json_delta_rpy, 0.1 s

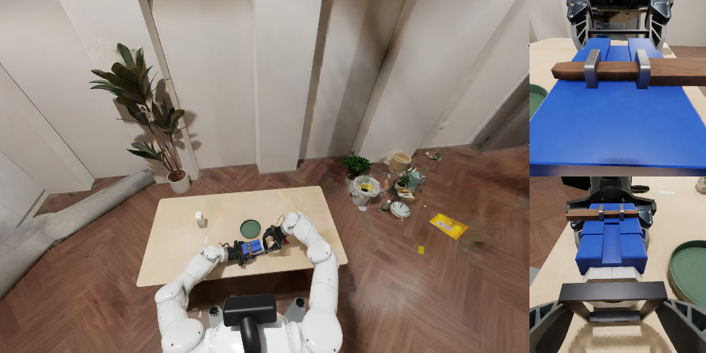R 498 -77 60, -15 70 -70, 98 20 -1, 68. L 479 8 21, 19 -91 -36, -98 -21 0, 65. Camera -78 -30 1257, 68 -5 -73, -7 -100 0

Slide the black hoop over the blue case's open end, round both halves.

{"right": {"position": {"x": -0.2, "y": 1.2, "z": 0.0}, "grip": 0.34}, "left": {"grip": 0.29}}
